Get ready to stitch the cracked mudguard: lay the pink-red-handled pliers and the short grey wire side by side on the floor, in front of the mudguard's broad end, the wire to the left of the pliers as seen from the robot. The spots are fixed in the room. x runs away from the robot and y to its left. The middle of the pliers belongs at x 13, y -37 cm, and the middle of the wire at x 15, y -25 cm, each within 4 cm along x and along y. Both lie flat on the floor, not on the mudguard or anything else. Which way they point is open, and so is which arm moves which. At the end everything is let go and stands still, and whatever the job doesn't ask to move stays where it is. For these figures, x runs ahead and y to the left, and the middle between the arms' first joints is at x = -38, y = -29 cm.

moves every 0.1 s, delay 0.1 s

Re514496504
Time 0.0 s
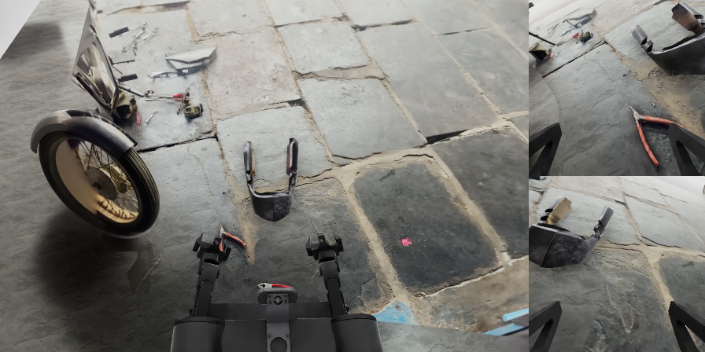C556 R570813388500538593595472511099e593806270 L455814386498539592594533488099e435806267

Re527491508 L499498501
Re536487512 L499497501
Re534486515 L500498501
R498498503e532486517 L500498501
R498498502e531485519
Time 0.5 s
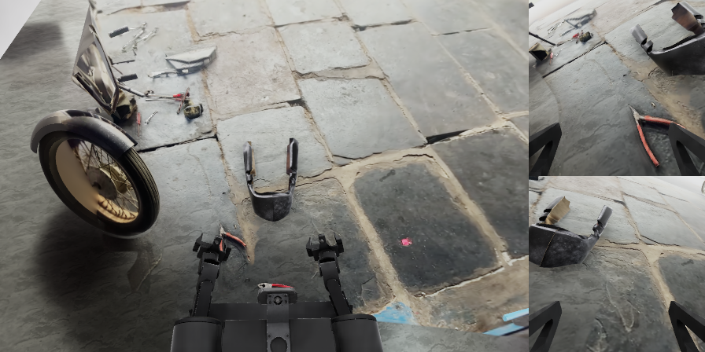C556 R570813388501537593596472510099e603802274 L455814386498539592594533488099e435806267

R498501500e534481521
Re535478523
R501502499e535477526
R502502499e533475528
R503502498e532473529
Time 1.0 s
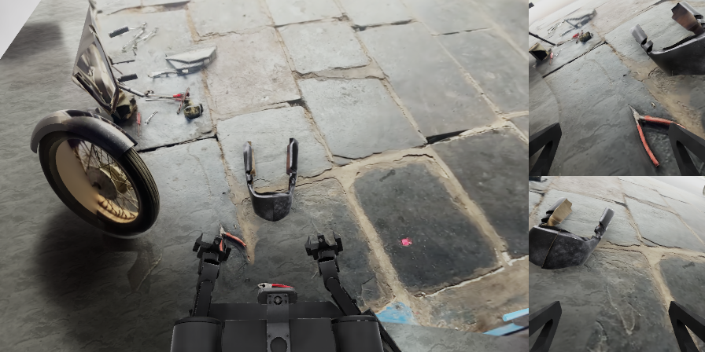C556 R569813388499537593595472512099e615795284 L455814386498539592594533488099e435806267

R504503498e529472530
R503503498e527471532
R504502498e524471534
R504502497e522469535
R504501497e519469535
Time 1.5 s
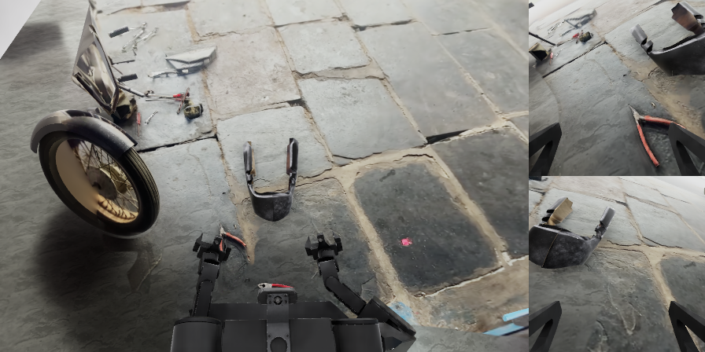C556 R569814389500538593595472512099e624785296 L455814386498539592594533488099e435806267

R504501497e516469536
R506502497e514468537
R507502497e511467538
R507502498e508467538
R507502498e505468538
